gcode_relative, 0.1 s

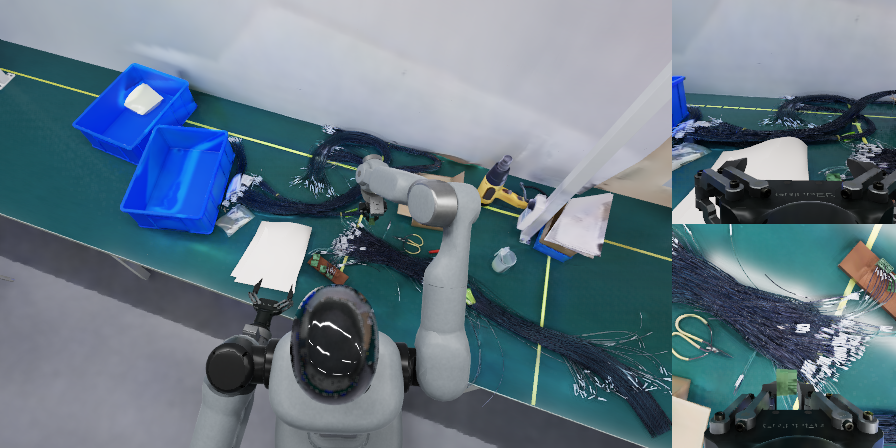R 533 -105 178, 4 -3 -100, -7 100 -3, 20. L 306 208 168, 95 -18 -24, -18 -98 1, 102. Camera -119 -12 1398, 46 2 -89, 3 -100 -1

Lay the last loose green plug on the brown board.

T1 G91 G1 X-3.4 Y7.2 Z-0.6 A-0.1 B0.1 C0.2 S9.5
